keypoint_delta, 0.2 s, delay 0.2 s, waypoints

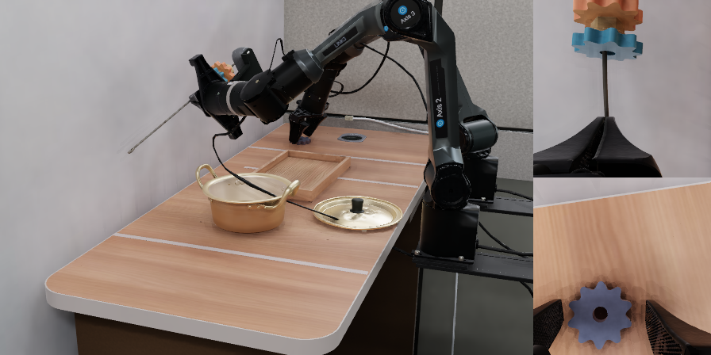R 86 463 1764, -32 92 21, 53 -1 85, 70. L -129 268 1292, -57 15 80, 42 90 13, 3. Camera 484, 0 31 95, 100 0 0

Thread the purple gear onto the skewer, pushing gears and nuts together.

R500508499499499492501501501 L500500500498496499502504500
